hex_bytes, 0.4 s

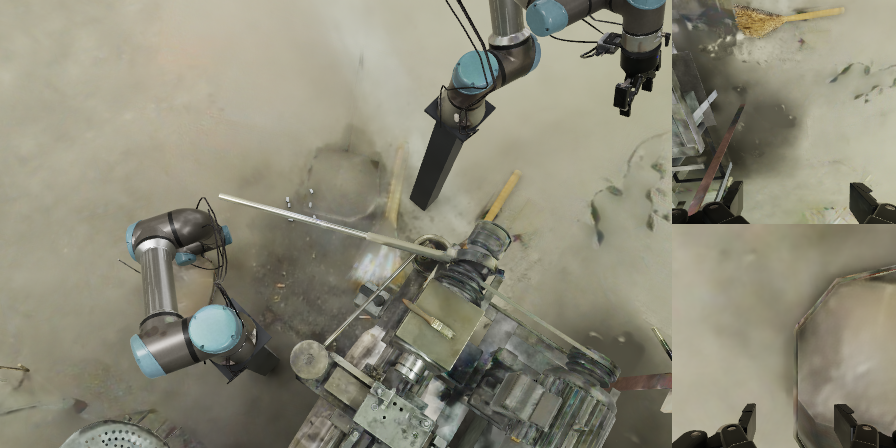R -656 2257 638, -21 98 -3, 13 0 -99, 66. L 705 1166 679, 34 88 -33, 68 1 73, 87. Camera 2389, 0 95 31, 100 0 0

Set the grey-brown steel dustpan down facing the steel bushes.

820818A7A7FE8017FD8E0800800800800800800018
